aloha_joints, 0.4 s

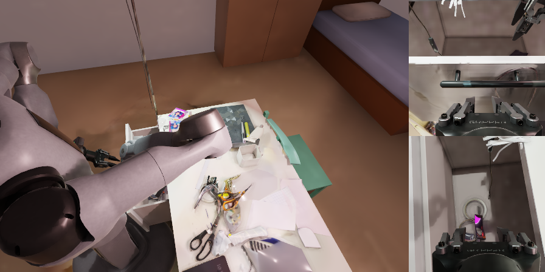R joints -165 -84 75 109 124 -9 46, 274 56 356, 18 21 -96, 76 -65 0, 51. L joints 5 -24 129 -121 -53 -25 -47, 179 210 345, 53 -36 -76, -56 -83 0, 29. Camera 116 -453 1260, 44 40 -81, 67 -74 0
[0.088, -0.413, 2.245, -2.114, -0.924, -0.438, -0.821, 0.28, -2.875, -1.465, 1.310, 1.906, 2.159, -0.164, 0.800, 0.51]

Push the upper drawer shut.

[0.059, -0.471, 2.189, -2.120, -1.023, -0.394, -0.810, 0.29, -2.767, -1.427, 1.378, 2.024, 2.249, -0.199, 0.844, 0.52]
